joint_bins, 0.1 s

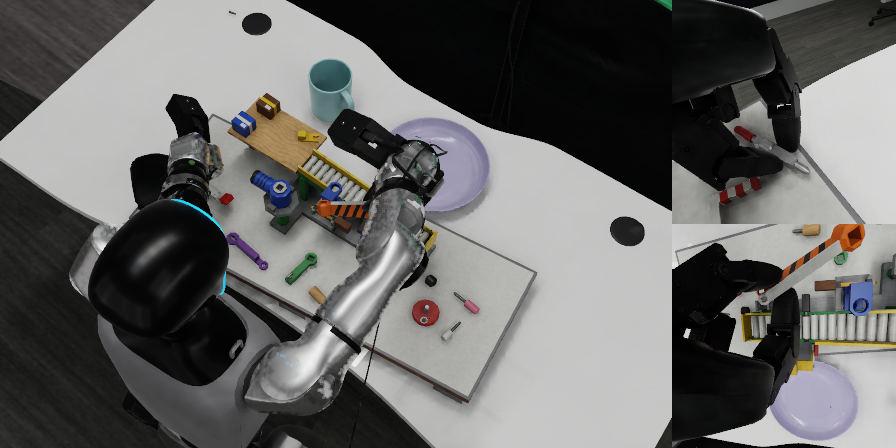R joints -105 -25 128 42 73 21 30, 343 -34 203, -61 30 -73, 79 31 -53, 7, tips -8 78 128, -6 95 126, -48 45 62. L joints -50 6 67 48 15 62 85, 275 319 48, 24 7 -97, 50 -86 6, 9, tips 6 -82 128, 9 -93 127, -40 -46 63. Camera -286 -384 1383, 42 27 -86, 55 -84 0

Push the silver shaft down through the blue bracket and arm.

128 128 128 128 128 128 128 0 128 128 128 128 128 128 128 128 128 128 128 128 128 128 128 128 53 128 129 128 128 127 128 128 128 128
